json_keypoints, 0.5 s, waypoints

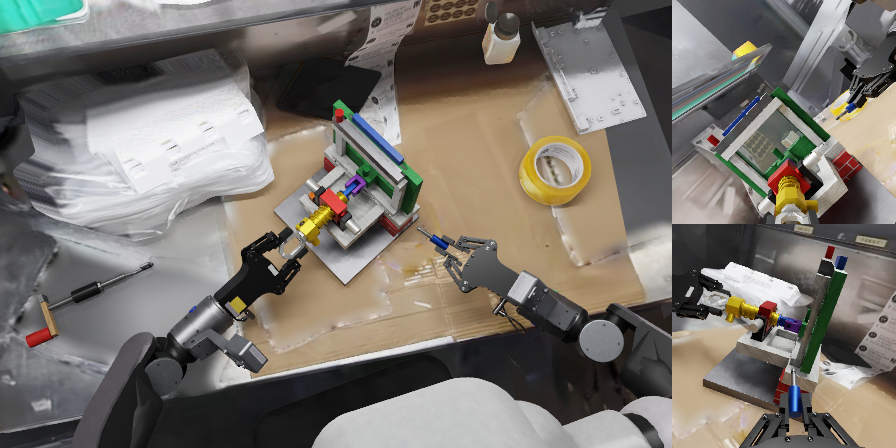R 319 -192 100, 82 57 -12, 58 -79 22, 11. L 396 30 112, 41 -91 2, -65 -31 -70, 32. Camera 108 61 1099, 29 -10 -95, -34 -94 0
{"right": {"points": [221.5, -259.9, 113.8, 310.4, -179.7, 96.1, 328.4, -204.2, 103.1]}, "left": {"points": [346.8, 138.9, 110.4, 379.8, 21.7, 94.5, 413.2, 37.6, 130.5]}}

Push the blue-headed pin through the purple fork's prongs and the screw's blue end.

{"right": {"points": [249.8, -152.4, 138.7, 356.9, -109.3, 104.3, 364.5, -123.6, 115.9]}, "left": {"points": [346.9, 139.0, 110.7, 390.1, 26.7, 105.7, 403.1, 32.9, 119.6]}}
